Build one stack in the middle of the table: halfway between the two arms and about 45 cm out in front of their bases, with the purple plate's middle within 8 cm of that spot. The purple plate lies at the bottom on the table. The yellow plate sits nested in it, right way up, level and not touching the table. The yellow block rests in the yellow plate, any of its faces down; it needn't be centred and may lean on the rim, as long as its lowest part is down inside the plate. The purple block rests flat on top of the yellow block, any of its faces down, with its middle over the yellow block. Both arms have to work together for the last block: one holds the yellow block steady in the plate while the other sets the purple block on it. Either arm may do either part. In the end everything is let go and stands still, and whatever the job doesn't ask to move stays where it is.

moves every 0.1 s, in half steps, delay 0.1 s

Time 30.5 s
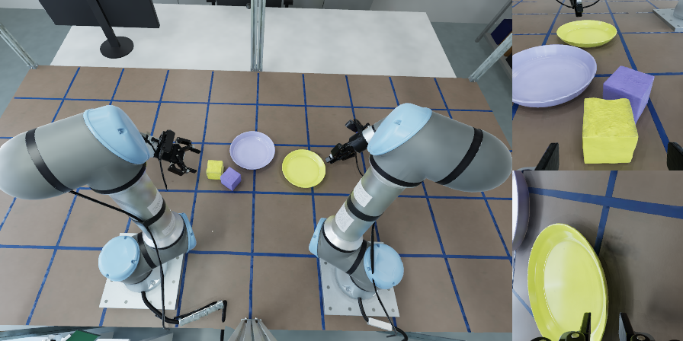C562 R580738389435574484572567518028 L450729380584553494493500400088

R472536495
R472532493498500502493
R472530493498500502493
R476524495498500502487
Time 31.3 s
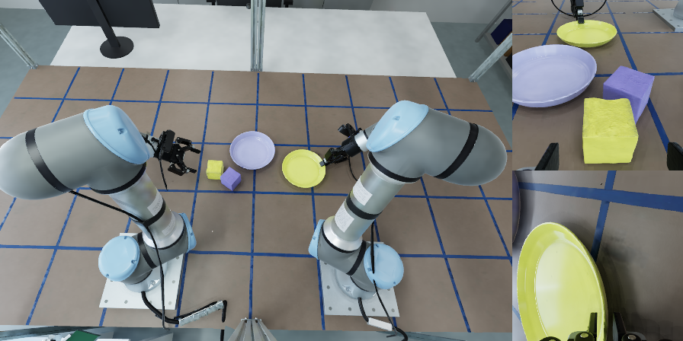C562 R575745388435574484572567518016 L450729380584553494493500400088

R496504498500500500486
R498504498498500500494
R498502498498500500495
R498502498498500500495
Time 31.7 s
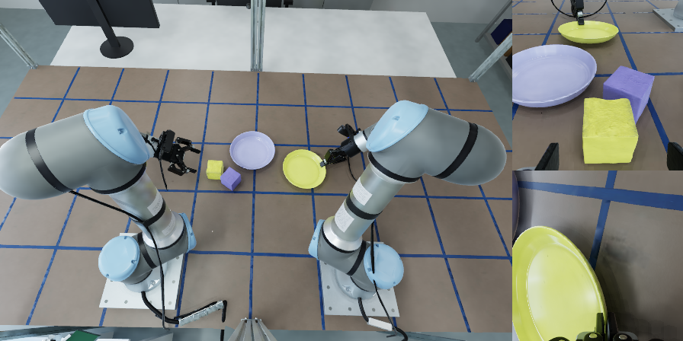C562 R575745388435574484572567518006 L450729380584553494493500400088

hold
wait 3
R502478502
R502458502
R502420502
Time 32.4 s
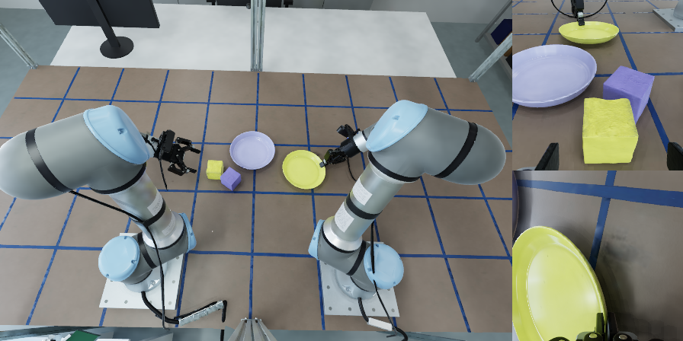C562 R574745387435574483572567517006 L450729380584553494493500400088

R502386502
R500382502
R500386500
R500416500
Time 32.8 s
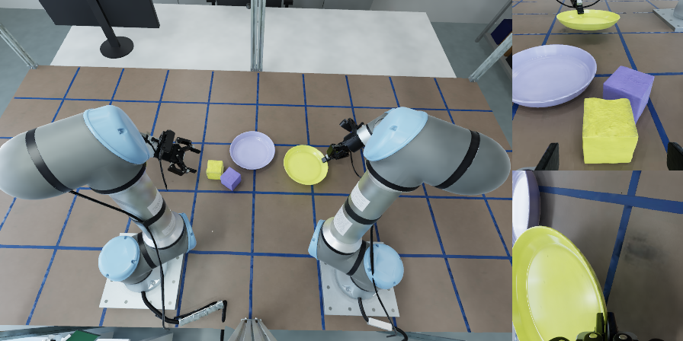C562 R575734388435574483572567517006 L450729380584553494493500400088

R500446500
R500470500
R502484500
R502492500
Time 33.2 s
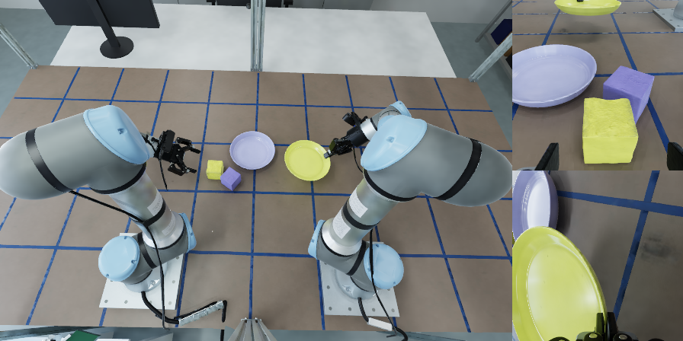C562 R574726387435574483572567517006 L450729380584553494493500400088

R502494500
hold
hold
hold
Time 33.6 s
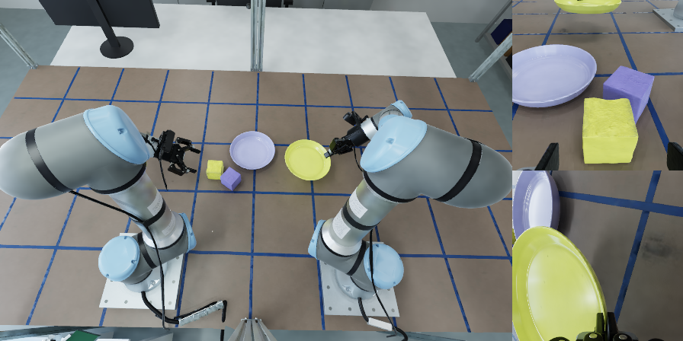C562 R575725387435574483572567517006 L450729380584553494493500400088

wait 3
R490504508
R467506528500498496495
R430510553500498490495
R382512581499498484495
R332514600501498480495
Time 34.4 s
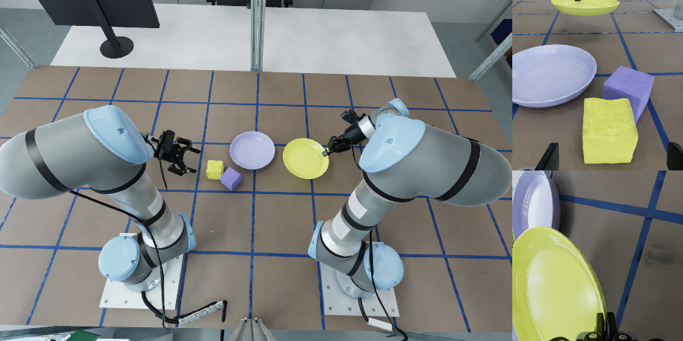C562 R571726390436575483573566518006 L450729380584553494493500400088

R287512608503500480495
R254508601505500482495
R301504573505500488495
R298500557506502492495
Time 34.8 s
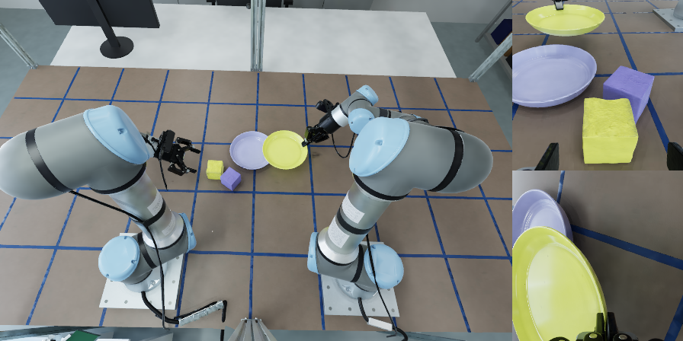C562 R549727403443581484579559519006 L450729380584553494493500400088

R314498540506502494495
R343498529
R387498517
R428500509
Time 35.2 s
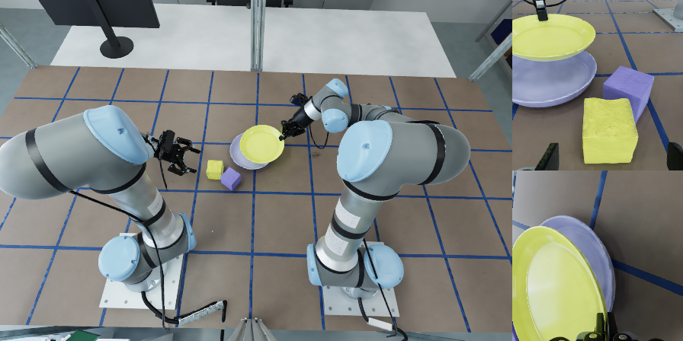C562 R527727409446583486581556520006 L450729380584553494493500400088

R460500504
R480500501
R490502500
R494502500
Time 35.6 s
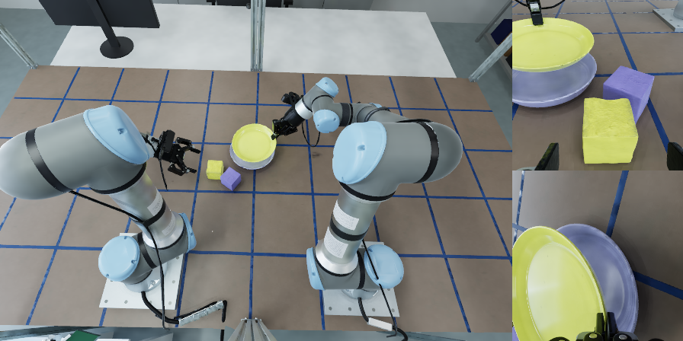C562 R521727409446583487581555520006 L450729380584553494493500400088

R496502500
hold
hold
hold
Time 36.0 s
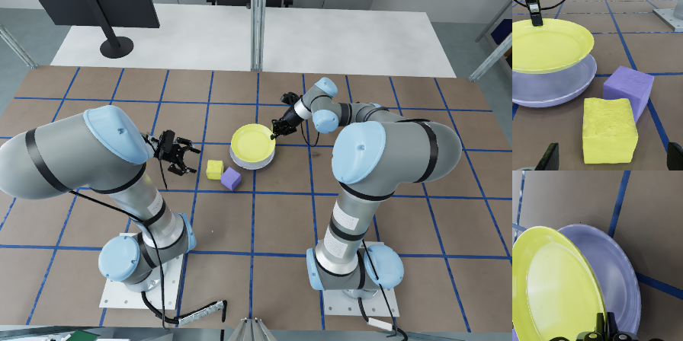C562 R520727409446583487581556520006 L450729380584553494493500400088

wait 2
R500508498
R500518498
R500528498
R498536496
R498538494
R498540494
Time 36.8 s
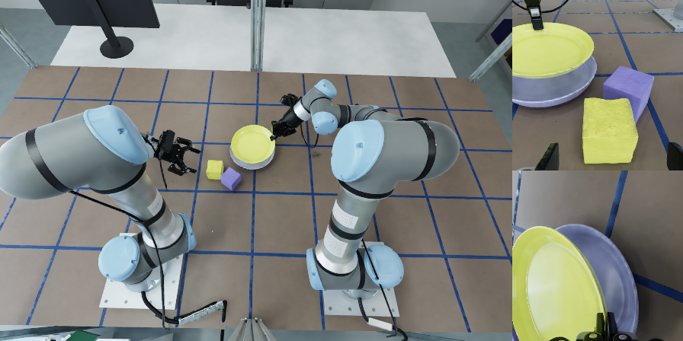C562 R520729409446583487581556520006 L450729380584553494493500400088

R496540494498500502495
R496540494
R498534496
R498530496
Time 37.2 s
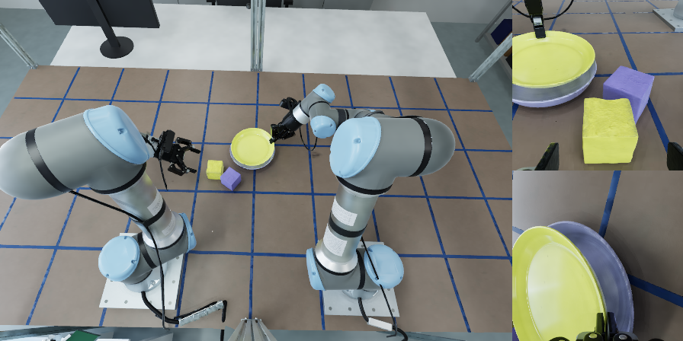C562 R520734409446583487581556519006 L450729380584553494493500400088

R500522498
R500514498
R502508498500500500514
R502504498500500500512
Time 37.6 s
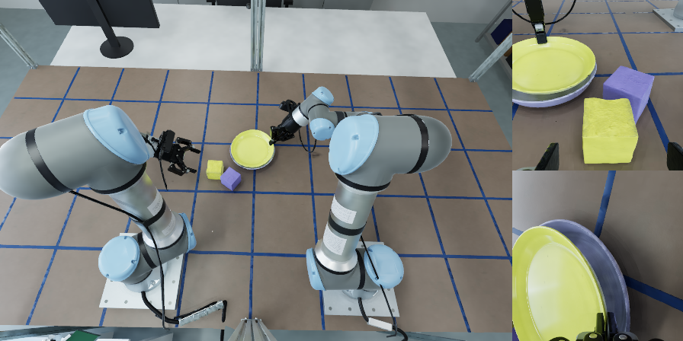C562 R520737409445583486580556519006 L450729380584553494493500400088

R502502498500500500512
R502500500500500500512
R502498500500500500506
R504496500
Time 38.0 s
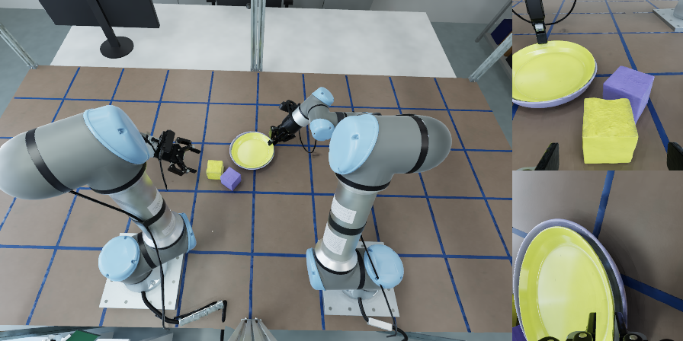C562 R520737409445583486580556519018 L450729380584553494493500400088

R510484502
R514472503
R518452505500500500540
R520434507502500500540
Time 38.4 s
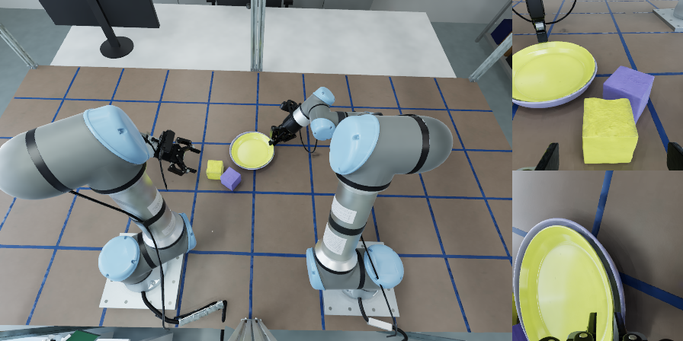C562 R521736409445582486580557519018 L450729380584553494493500400088

R520410507502500500540
R518392507502500500540
R516394505500500500540
R512402505500500500540
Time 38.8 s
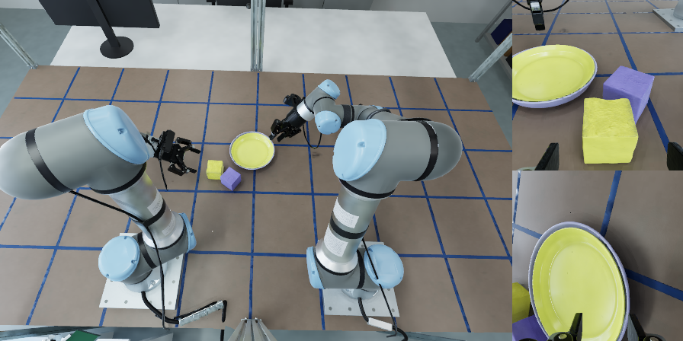C562 R523727409445582486580557519050 L450729380584553494493500400088

R508430504500500500532
R504454502500500500531
R502472502502500500524
R502484502502500500511
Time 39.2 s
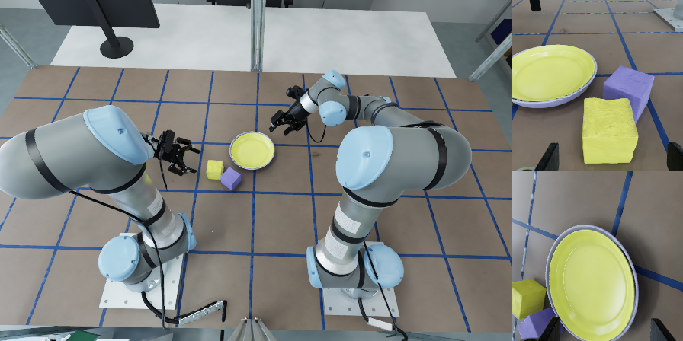C562 R524718410445582486580557519082 L450729380584553494493500400088

R500490502
R500494502
hold
hold
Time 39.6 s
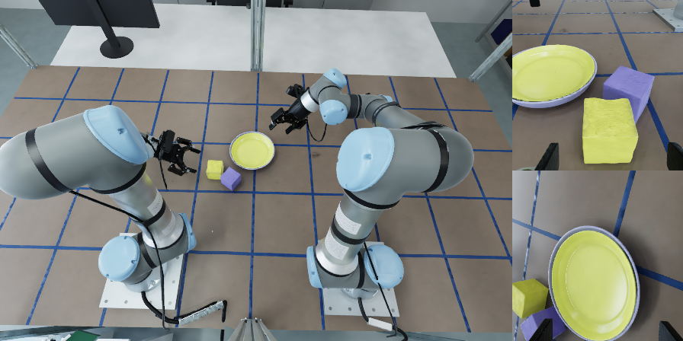C562 R524717410445582487580557520088 L450729380584553494493500400088

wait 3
R492506494502496498500
R469518475508488492500
R434534449517476483500
R398550415529462475500
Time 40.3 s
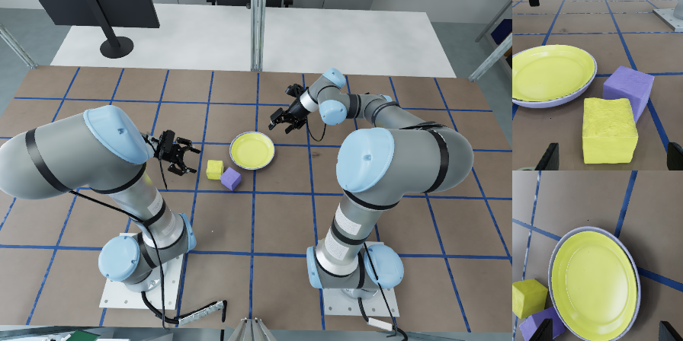C562 R523717409446583487580555522088 L450729380584553494493500400088

R367560386541450468500
R345562359552442464500
R337558339560438463500
R338546329567438467500
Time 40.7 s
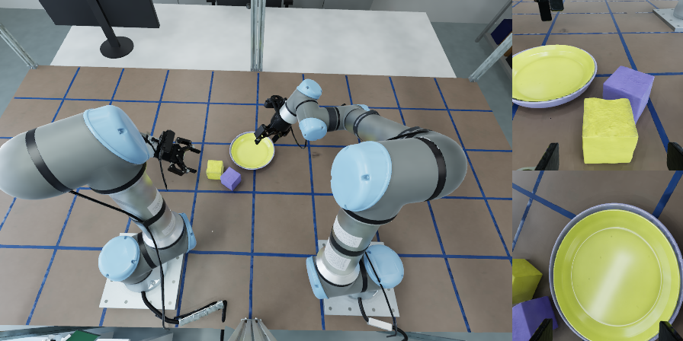C562 R509724397459591491580540544088 L450729380584553494493500400088

R350530327569442471500
R370516334565450477500
R397504354557458483500
R427498387544470490500
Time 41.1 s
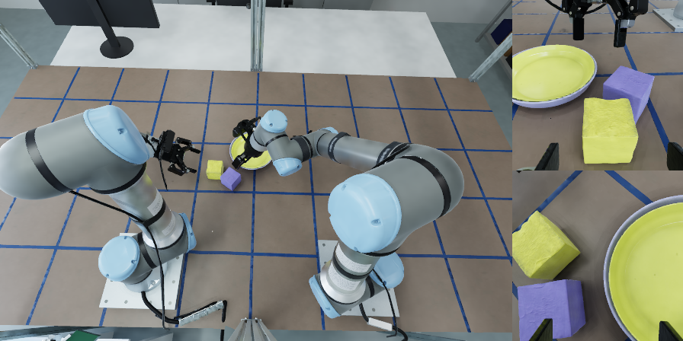C562 R490728377472595509569514571088 L450729380584553494493500400088

R455498424528480495500
R474498455516488497500
R487500475508494500500
R495500486
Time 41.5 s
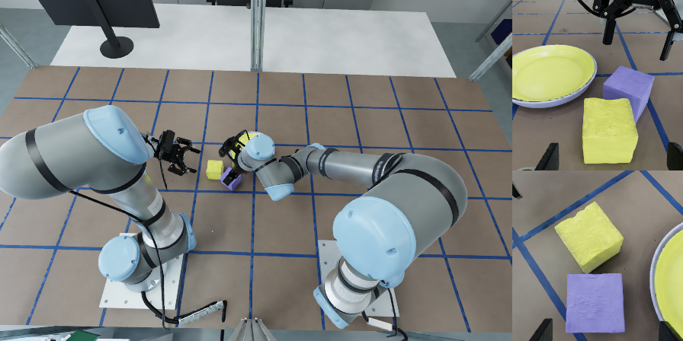C562 R483728367473594520562501578088 L450729380584553494493500400088

R498500492
R500500496
hold
hold
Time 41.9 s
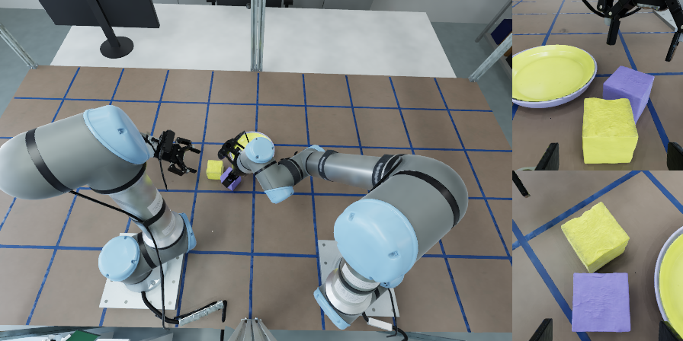C562 R483728366473594521562500579088 L450729380584553494493500400088

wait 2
L508508498
L516514497500498500500
L524522497
L530528495
L534532494
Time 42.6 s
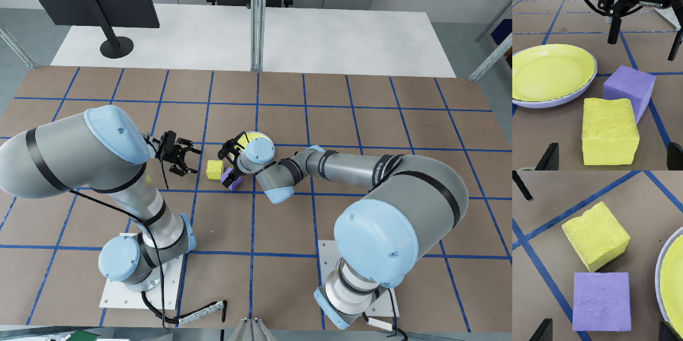C562 R483728365473594521561500579088 L451730380584553494493500400088

L534534494
L534534496
L534536496
L534536496
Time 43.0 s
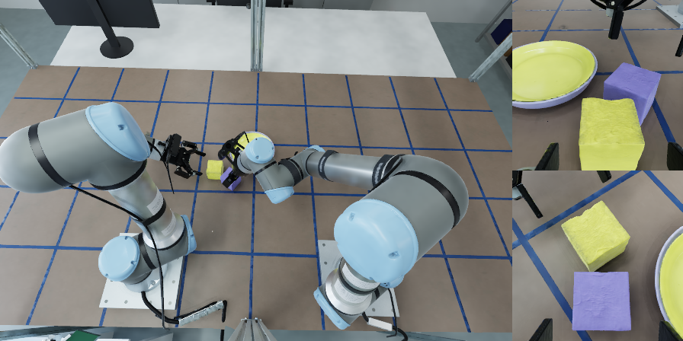C562 R483728365473594521561500579088 L455734379584553495494500400088

L534536496
L534536496
L534536496
L530532497
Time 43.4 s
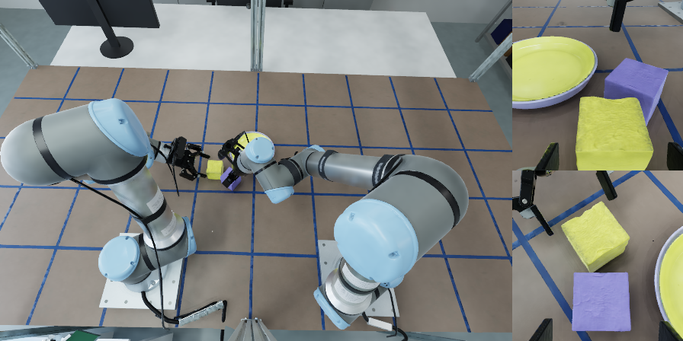C562 R483728365473594521561500579088 L459738379584553495494500400088

L528530497
L522524497500498500460
L518520499500498500460
L512514499500498500460
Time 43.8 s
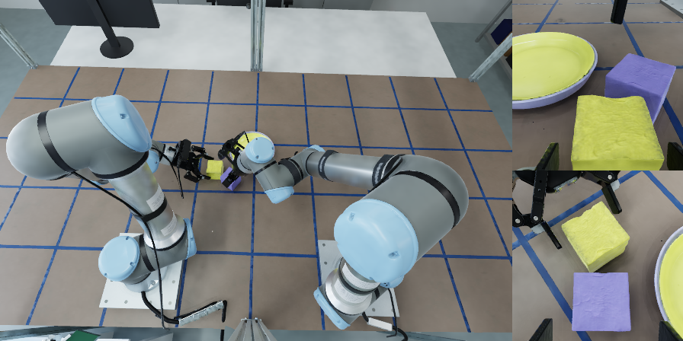C562 R483728365473594521561500579088 L462741379584553495494500400088

L508508500
L504506498498500500460
L504504498498500500460
L502484498498500500460
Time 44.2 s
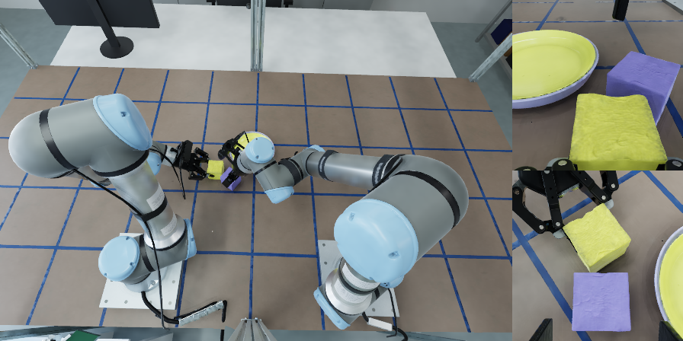C562 R483728365473594521561500579088 L463742379584553495494500400052

L502464498500500500460
L500428500500500500460
L500396502
L500372502
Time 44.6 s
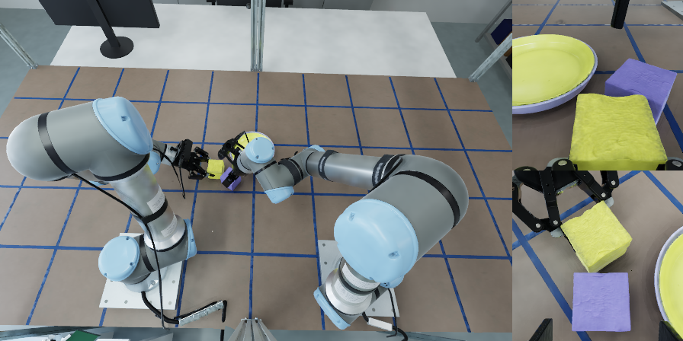C562 R483728365473594521561500579088 L463739379584553495494500400052

L500358502
L498370500
L498386500
L498420500
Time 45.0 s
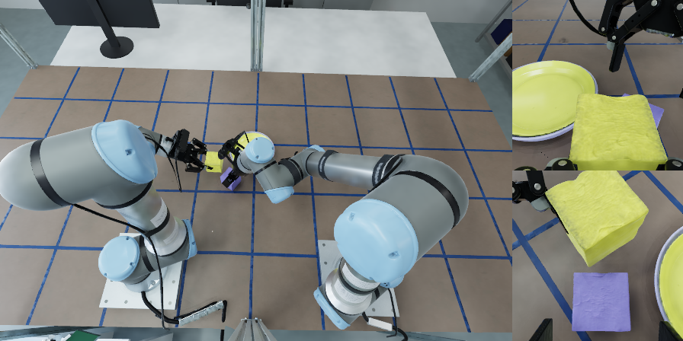C562 R483728366473594521561500579088 L463723379584553495494500400052

L498448500
L500470500
L500484500
L500492500
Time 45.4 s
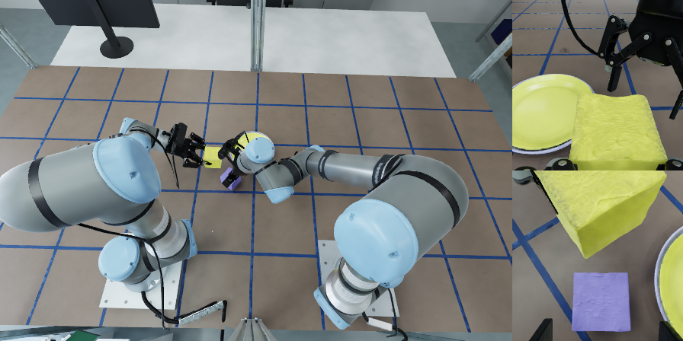C562 R483728366473594521561500579088 L463716379584553495494500400052

L498496502
hold
hold
hold
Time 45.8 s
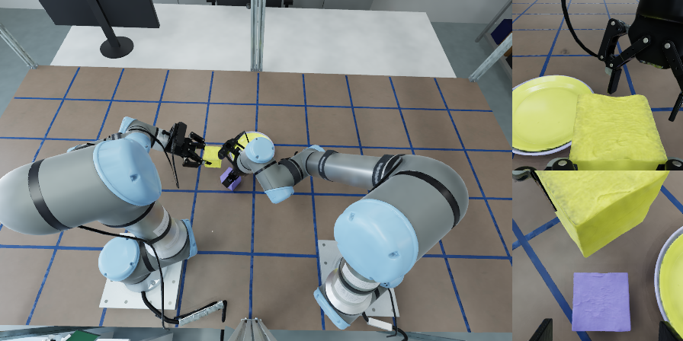C562 R483728366473594521561500579088 L463715379584553495494500400052

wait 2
L504502504
L511508518
L526518539500498502490
L543528562498498504490
L566538581498496506490
L588544594500496506490
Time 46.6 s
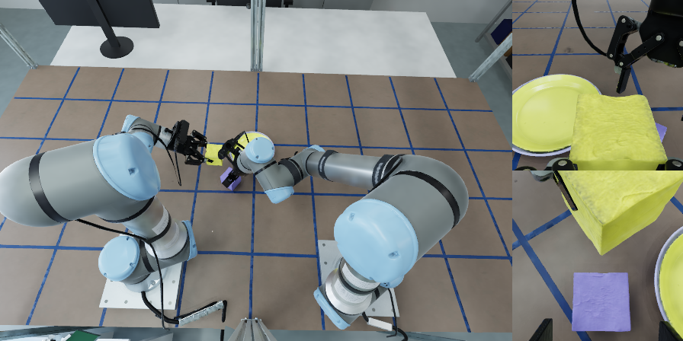C562 R483728366473594521561500579088 L465717383584554496495500400052

L611550599500494504490
L630552596
L644550586500496498490
L649548571
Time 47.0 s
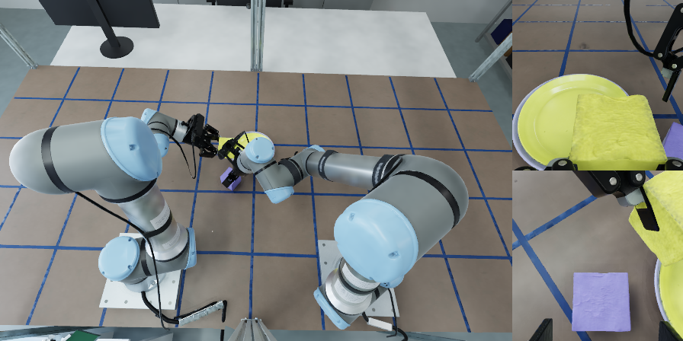C562 R483728366473594521561500579088 L477722395583556497497500400052

L645542554500498494490
L628536536500498492490
L599528522500500494490
L567518511
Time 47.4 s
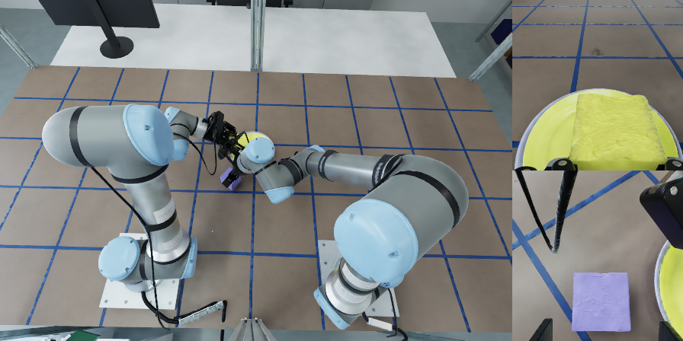C562 R483728366473594521561500579088 L494728402584555498498500400052

L540512504
L522506501
L512504499
L506502498
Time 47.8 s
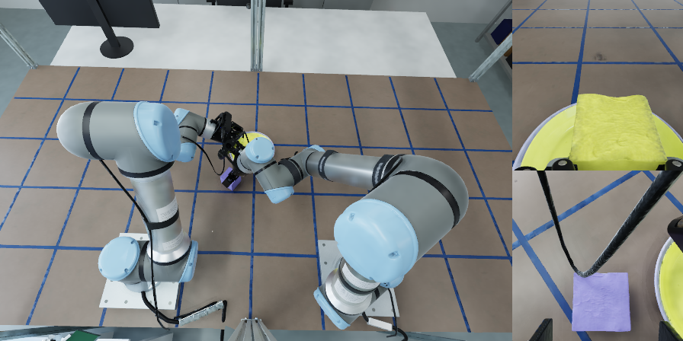C562 R483728365473594521561500579088 L500729403584554498498500400052

L504502498
hold
hold
hold
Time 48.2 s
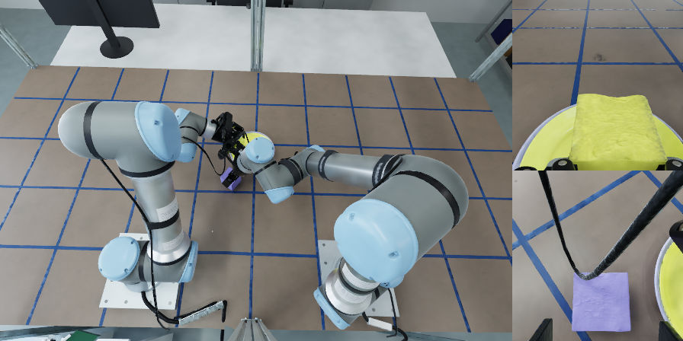C562 R483728365473594521561500579088 L500729403584553498498500400052

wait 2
L498508500
L498516500
L498518500
L500522500
L500524500
L500524500
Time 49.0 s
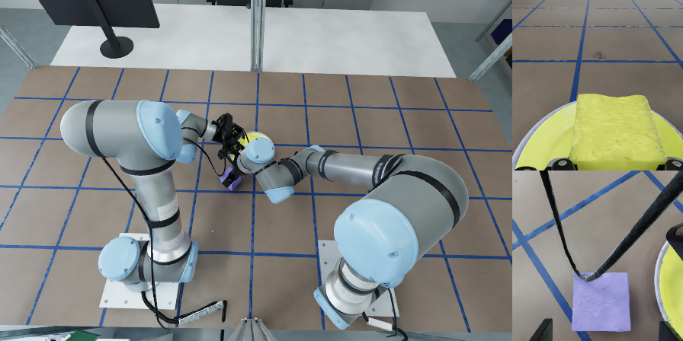C562 R483728365473594521561500579088 L501731403584553498498500400052

L500520500
L500518500
L500518498
L500516498
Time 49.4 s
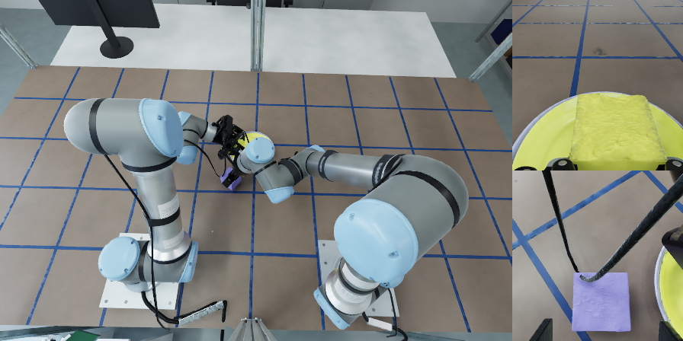C562 R483728365473594521561500579088 L501734403585553498498500400052

L500516498
L500516498
L500512500
L500512500
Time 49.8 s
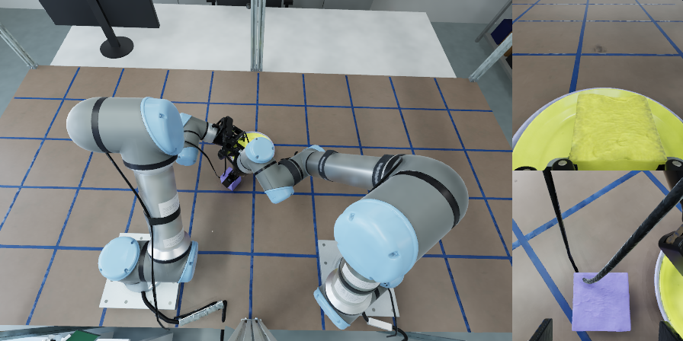C562 R483728365473594521561500579088 L501736403585553498498500400052

L498510500
L498510500
L498508500
L500508500
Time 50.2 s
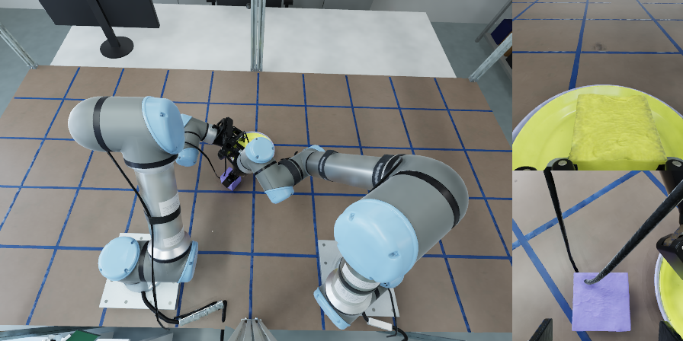C562 R483728365473594521561500579088 L501737403585553498498500400052

L500508500
L500508500
L500508500
L500510500
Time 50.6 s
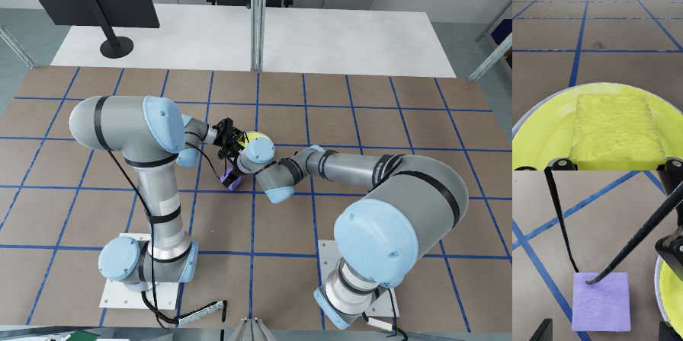C562 R483728365473594521561500579088 L501738403585553498498500400052

L500510500
L500510500
L500508500
L500508500
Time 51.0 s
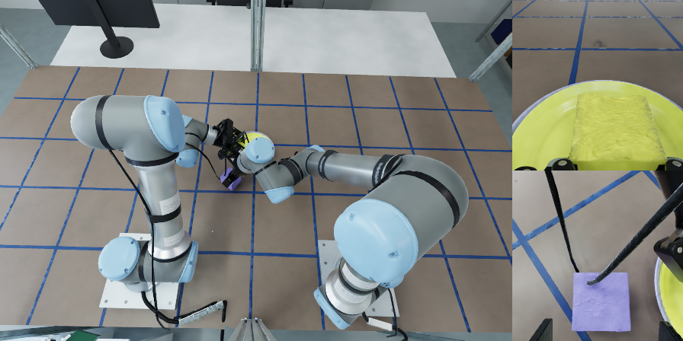C562 R483728365473594521561500579088 L501739403585553498498500400052

L498506500
L498504500
hold
hold
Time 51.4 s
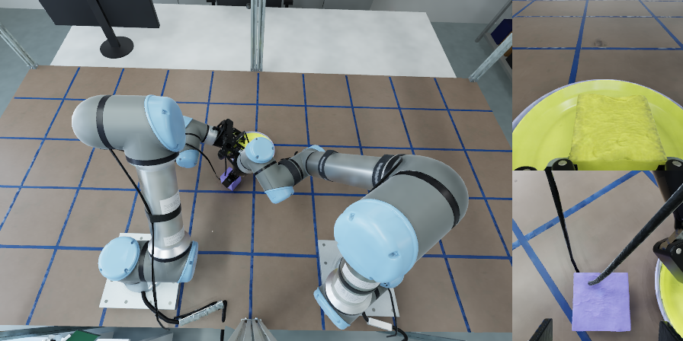C562 R483728365473594521561500579088 L501740403585553498498500400052

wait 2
R494508502500498500500
R490516504500494500500
R486526507
R482530509
R482532509
R484534509
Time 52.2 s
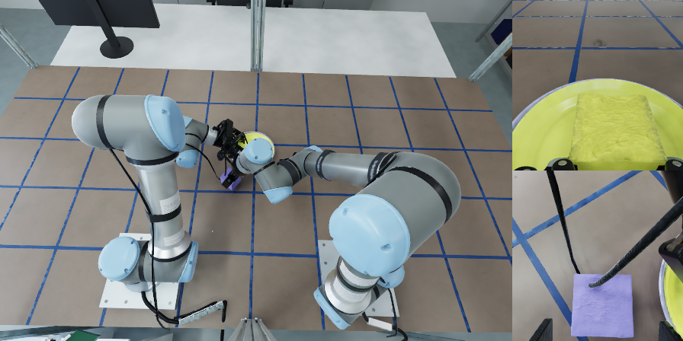C562 R482731366473594520560500580088 L500740403585553498498500400052

R484536511
R486536511
R486536511
R486536511
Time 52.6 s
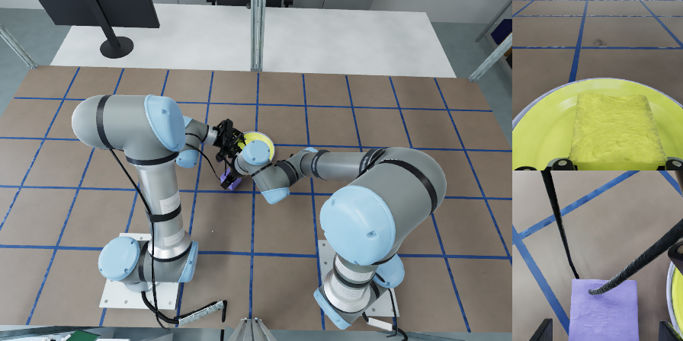C562 R480735367473594520559500580088 L500740403585553498498500400052

R486534509
R488532509
R490526508500500500460
R492522506500500500460
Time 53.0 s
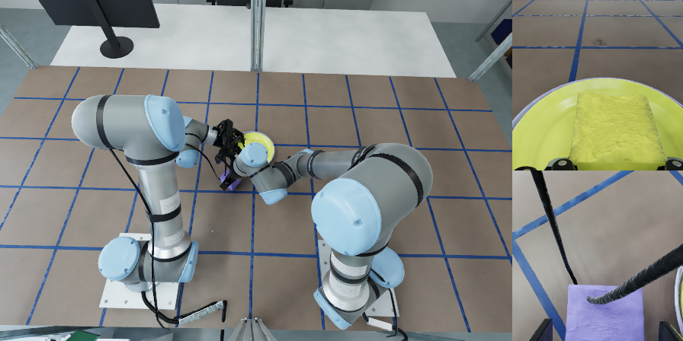C562 R479740368472594520559501581088 L500740403584553498498500400052

R494514506500500500460
R496508504
R496504502502500500460
R496500502502500500460
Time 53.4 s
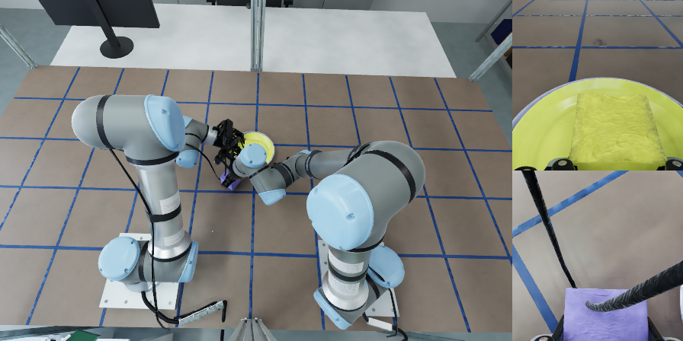C562 R478742368473594519559501581057 L500740403584553498498500400052

R498482502502500500460
R498462502500500500460
R498426502500500500460
R500392502
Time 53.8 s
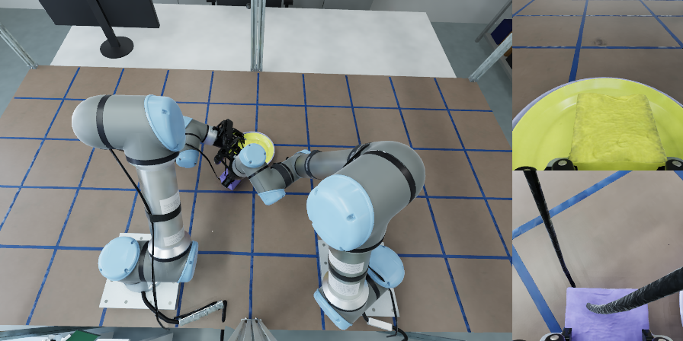C562 R478741368473594520559500581052 L500740403584553498498500400052

R500366500
R500350500
R500342500
R500340498
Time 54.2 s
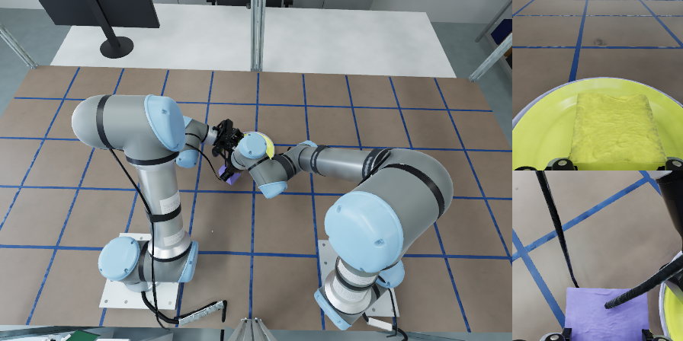C562 R478727369473594520559500581052 L500740403584553498498500400052

R502360498
R502380498
R502416498
R502446500
